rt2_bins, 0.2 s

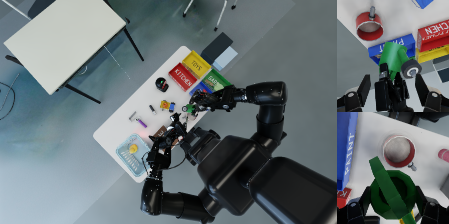R 323 -145 182, 7 13 -99, -29 95 10, 69. L 340 -24 252, 3 -67 -74, 95 -21 24, 68. Camera 385 66 1047, 7 -7 -100, -71 -71 0

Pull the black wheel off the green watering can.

0 127 123 130 124 124 143 175 129 116 133 125 123 113 56
